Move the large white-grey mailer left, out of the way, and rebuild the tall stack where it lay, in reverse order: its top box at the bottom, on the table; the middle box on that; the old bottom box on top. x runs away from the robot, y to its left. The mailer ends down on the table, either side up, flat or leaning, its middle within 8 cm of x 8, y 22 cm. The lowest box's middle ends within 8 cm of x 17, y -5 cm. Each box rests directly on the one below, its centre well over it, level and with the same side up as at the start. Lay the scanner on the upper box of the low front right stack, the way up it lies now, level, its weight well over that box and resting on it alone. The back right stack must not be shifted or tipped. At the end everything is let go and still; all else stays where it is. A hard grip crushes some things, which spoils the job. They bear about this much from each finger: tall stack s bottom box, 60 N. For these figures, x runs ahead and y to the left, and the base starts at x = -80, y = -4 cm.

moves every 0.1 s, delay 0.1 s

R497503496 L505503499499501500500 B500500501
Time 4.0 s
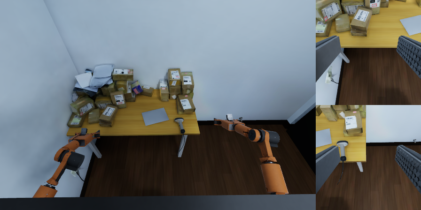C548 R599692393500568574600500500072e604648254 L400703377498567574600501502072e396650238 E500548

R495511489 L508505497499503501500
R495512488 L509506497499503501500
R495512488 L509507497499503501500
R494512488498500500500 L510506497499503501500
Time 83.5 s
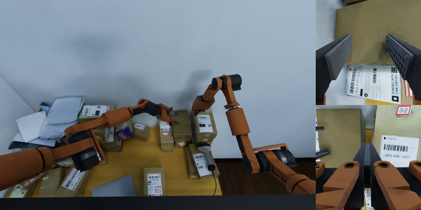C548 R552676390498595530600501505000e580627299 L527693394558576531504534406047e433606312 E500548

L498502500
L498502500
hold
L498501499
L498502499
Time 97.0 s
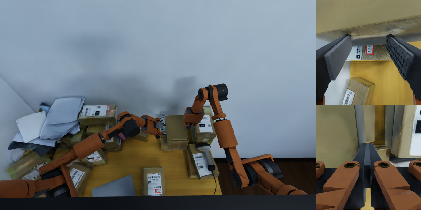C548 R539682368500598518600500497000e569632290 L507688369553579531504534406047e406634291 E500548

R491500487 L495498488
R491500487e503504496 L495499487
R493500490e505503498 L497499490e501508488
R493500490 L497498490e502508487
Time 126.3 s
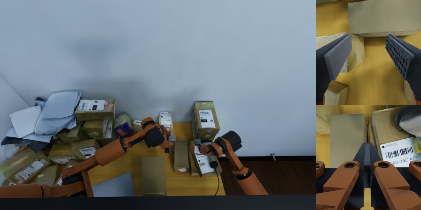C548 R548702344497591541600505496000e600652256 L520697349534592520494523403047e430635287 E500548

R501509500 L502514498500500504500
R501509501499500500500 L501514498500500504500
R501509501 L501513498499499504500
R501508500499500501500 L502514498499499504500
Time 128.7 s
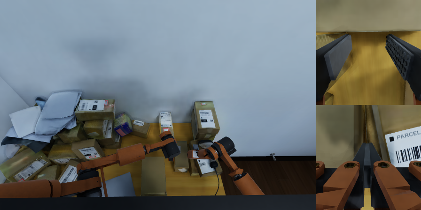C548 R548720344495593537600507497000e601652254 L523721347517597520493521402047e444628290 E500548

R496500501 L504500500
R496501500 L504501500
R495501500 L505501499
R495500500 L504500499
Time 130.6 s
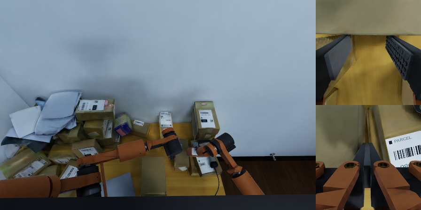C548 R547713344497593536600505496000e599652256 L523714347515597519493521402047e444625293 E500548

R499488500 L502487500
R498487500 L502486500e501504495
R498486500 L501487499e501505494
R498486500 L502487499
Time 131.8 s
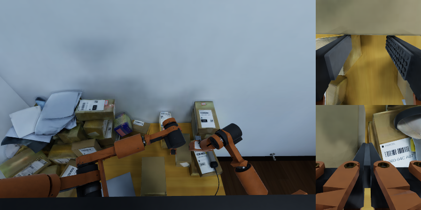C548 R547697344497593536600505496000e598650261 L523698347515597520493521402047e443625294 E500548

R498487500 L501486499
R498486499 L501486499
R497486499 L501487499
R497487500 L501487499
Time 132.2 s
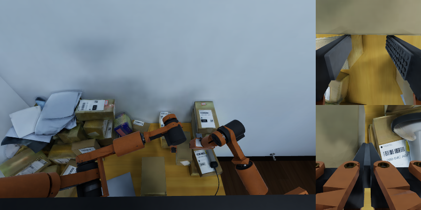C548 R547691343497593536600505495000e597650264 L523692347515597520493521402047e443624295 E500548

R498487500 L501487500
R498487499 L501487500
R497487499 L501486499
R497487500 L501486499
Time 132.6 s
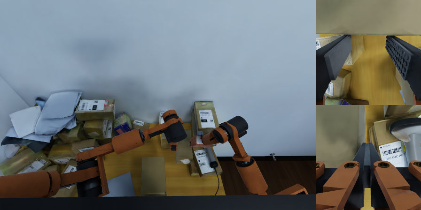C548 R547685343497593536600505495000e595649267 L523686346515597519493521402047e443623296 E500548

R497486500 L500487499
R497486499e491498506 L500487499
R497487499e491499505 L501487499
R496488499 L500487498
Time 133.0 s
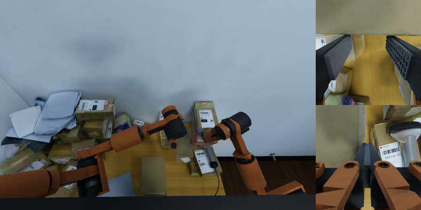C548 R546680343497593536600505495000e593648269 L522681346515597520493521402047e443622297 E500548

R496487498 L499486498
R496487498 L499487498
R495487499 L499487498
R495487498 L499487497
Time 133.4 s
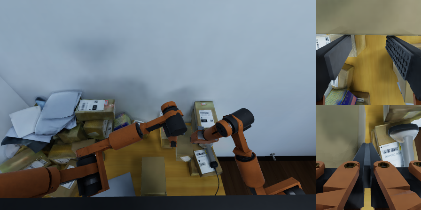C548 R545674342497593536600505495000e590647272 L521675345515597519493521402047e443620298 E500548

R497491498 L500491498
R494493497 L497493496
R491492494 L494492493
R491492493 L494492493
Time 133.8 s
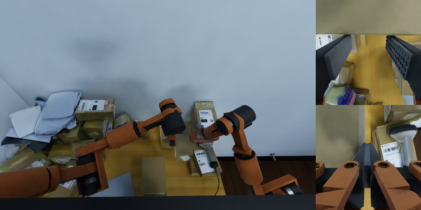C548 R543669341497593536600505496000e588646275 L519670344515597520493521402047e443620299 E500548

R491492493 L494492493
R493495496 L497495496
R492498495 L496499494
R490499492500499500500 L493499491
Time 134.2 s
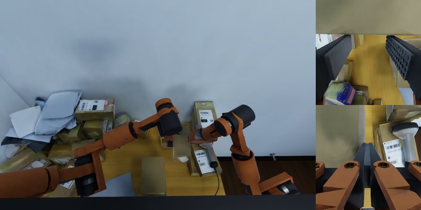C548 R540666338497593536600505495000e585645275 L516667341515597520493521402047e441622299 E500548

R489499491 L492499491500499499500
R489499491500498501500 L491500491
R489500492 L492500491
R489500492 L492500491
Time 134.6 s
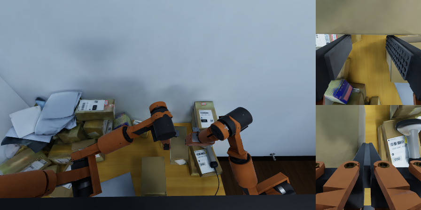C548 R537666335496593536600506497000e582645275 L513667338515597520494521402047e438624297 E500548

R488500491 L492500490500499500500e497510491
R488500491 L492500490e498510490
R489500491 L492500490
R489500491500499500500 L491501490500499499500
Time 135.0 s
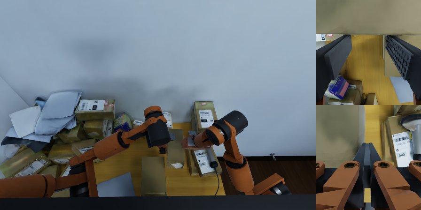C548 R532666331496593536600506498000e579646273 L508666333514597520495521402047e436628294 E500548

R492500494 L495501493
R492500494 L495501494
R489501492 L493500492
R488501491500498500500 L492500490e499509489
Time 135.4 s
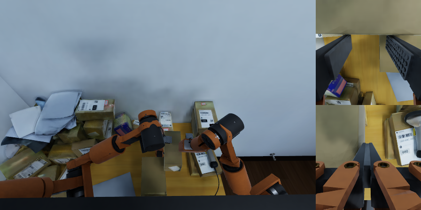C548 R529666327496593536600505498000e576646272 L505666330515597520496521402047e434631292 E500548

R489500491 L492501490e499510488
R489500491 L492501490499499499500
R492500494 L495500493
R492500494e500500503 L495500493
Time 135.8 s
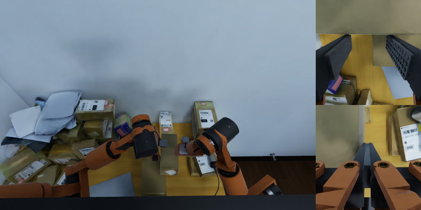C548 R525666324495593536600505499000e574646270 L501666326515597520497521402047e432634289 E500548

R489500492e499499502 L492500492
R489500491 L492501491500499500500e499509488
R489500491500498501500 L492501490e501509486
R489500491 L492500490
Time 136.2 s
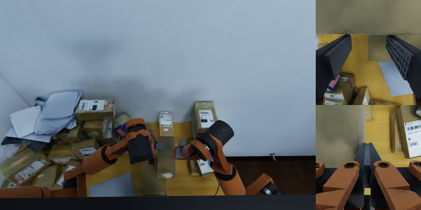C548 R522666321495593536600505499000e572645271 L497666323514597520497521402047e431636286 E500548

R492500494 L495501493
R491500494 L495501494500499499500
R489500492e497499503 L492500492
R489501491e497498504 L491501490e500508487
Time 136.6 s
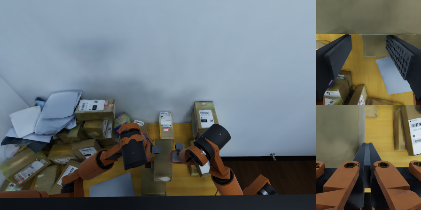C548 R518666318494593536600506500000e570646269 L494666320514597520498521402047e430638283 E500548

R489500492 L492501491e502509485
R488500491500498500500 L492501490
R492500494 L495500493500499500500
R492501494 L495501493
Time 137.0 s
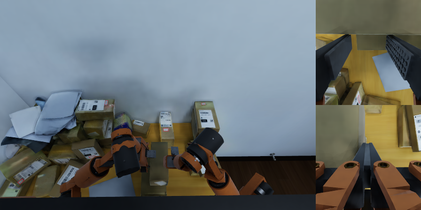C548 R514666314494593536600506501000e568645269 L490666315515597520498521402047e429641278 E500548

R489501492 L493502491
R489501491e497499503 L492502491e500508484
R489501491e498498505 L492501491e503508482
R493501496 L496501494
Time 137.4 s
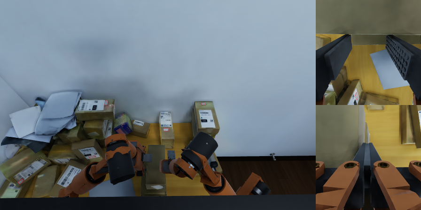C548 R510666309494593535600506501000e566645269 L486667311514597520499521402047e428644273 E500548

R494505496 L497505495
R492509494 L495509494
R492510494 L495510493e505510473
R495509497 L498510496
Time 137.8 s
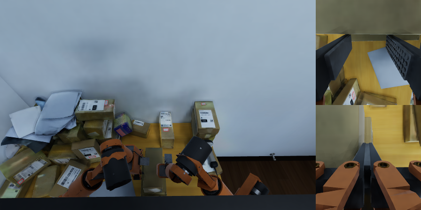C548 R507669307494593536600506501000e566645268 L483669309514597521499521402047e427646268 E500548

R497509499e507502503 L501511497e497505489
R498507500e507501506 L502507500
R499504501 L502504500
R505502500 L496502501
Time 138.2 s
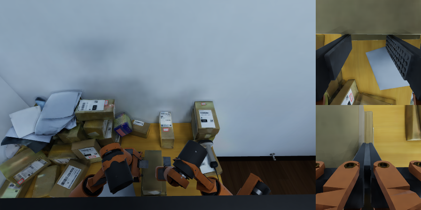C548 R507672306494593535600506501000e568646267 L483672308514597520499520402047e428648261 E500548

R510500499 L490501502
R507500499 L492501501e507496473
R510499499 L490499500e507491470
R514500499 L488500499
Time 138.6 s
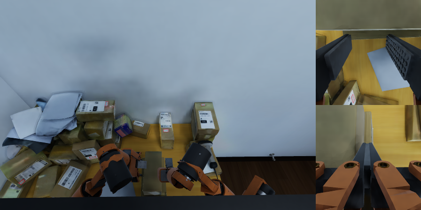C548 R508674306492593536600507503000e572647266 L481675309516597520498521402047e428649255 E500548

R511499499 L490499500
R509497499 L491497500
R510495499 L489496501
R508489499 L492490500
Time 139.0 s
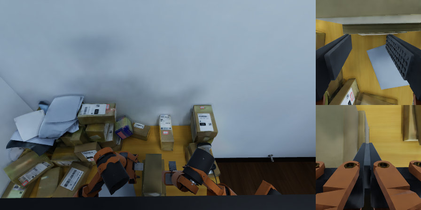C549 R513680304492593536600507504000e580649261 L480680307517596520499521402047e428651248 E500548

R505486500 L496486500
R503486500 L497485500
R502486500 L497486500
R503485500 L498486500
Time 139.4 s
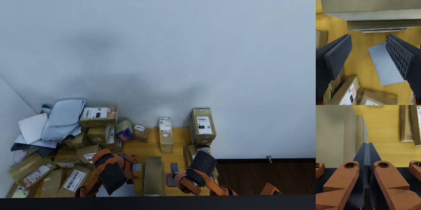C548 R513677306492593536600507505000e581644262 L475677309516596521501521402047e423646247 E500548

R503485500 L498486500
R502485500 L498486500
R502486500 L498486500
R502486501 L498486499
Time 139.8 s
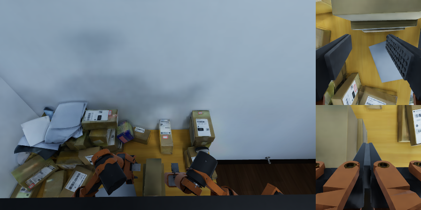C548 R517681306492593536600507504000e585648262 L478681311516596521500521402047e426649248 E500548

R502488501 L498489499
R502494500 L498494500
hold
Le497499500
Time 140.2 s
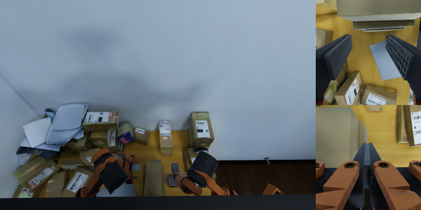C549 R516681302492593536600507504000e584647258 L477681306516597520499521402047e427649242 E500548

Le491500506
Le489500507
Le489500507
R500499500500499500540 L499500500500499500525e509498490
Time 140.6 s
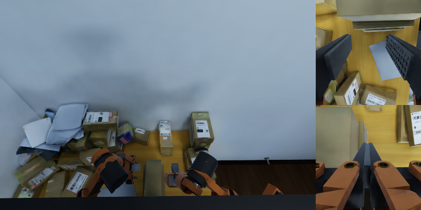C549 R516681302492593536600507504000e584647258 L477681306516597520499521402047e429649240 E500548

R500499500500499500540 L499500500500499500525e512498488
R501500500500500500540 L501500499500499500517
R500500500500500500540
R500499500500500500532
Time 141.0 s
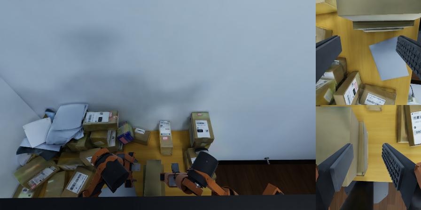C549 R516681302492593536600507504047e585647258 L477680306516597520500521402071e432648238 E500548

R500499500500500500519 Le511497491
R500500500500500500506 Le511497491
hold
hold
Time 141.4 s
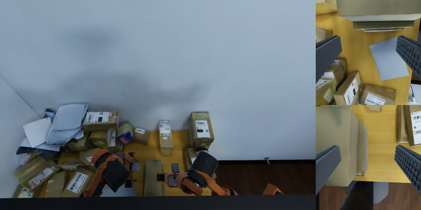C549 R516681302492593536600507504071e585647258 L477680306516597521500521402071e434648236 E500548

hold
hold
hold
hold
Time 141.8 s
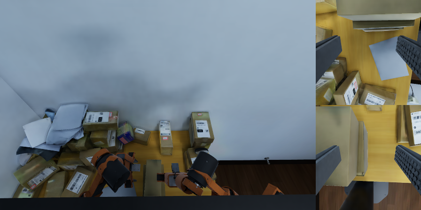C549 R516681302492593536600507504071e585647258 L476681306516597521500521402071e434648236 E500548

hold
hold
hold
hold
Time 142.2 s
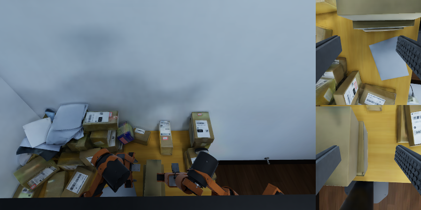C549 R516681302492593536600507504071e585647258 L476681306516597521500521402071e434648236 E500548

hold
hold
hold
hold
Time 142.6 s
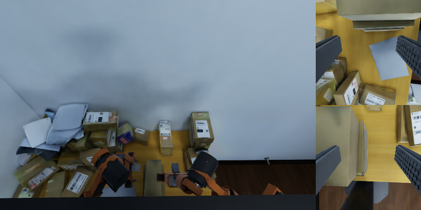C549 R516681302492593536600507504071e585647258 L476681306516597521500521402071e434648236 E500548

hold
hold
hold
hold
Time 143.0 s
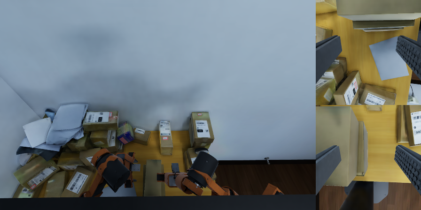C549 R516681302492593536600507504071e585647258 L476681306516597521500521402071e434648236 E500548

done
